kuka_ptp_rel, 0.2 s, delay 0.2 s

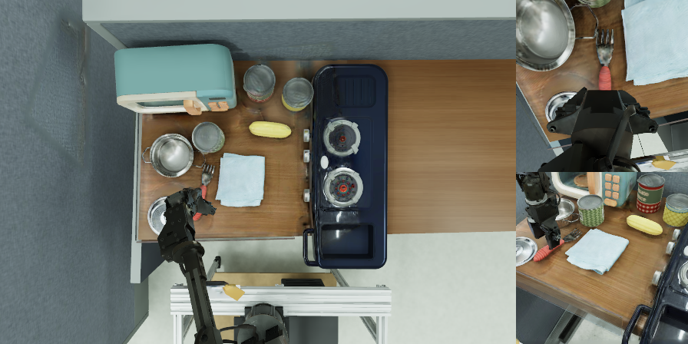R joints 26 12 26 4 49 40, 272 141 41, 0 2 -100, -29 -96 -2, 40. Camera 348 -10 748, -2 2 -100, -2 -100 -2

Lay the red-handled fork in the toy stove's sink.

PTP_REL {A1 -0.20, A2 0.21, A3 1.07, A4 0.08, A5 -1.21, A6 -0.30}
GRIP(39.3)
